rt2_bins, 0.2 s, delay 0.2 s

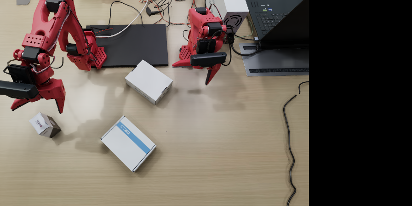R 208 -241 94, 48 -11 -87, -21 95 -23, 92. L 113 189 57, 47 3 -88, 4 100 6, 116. Camera 348 26 514, -34 2 -94, 4 100 1

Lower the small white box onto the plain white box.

0 139 120 125 162 123 61 55 128 128 128 128 128 128 0
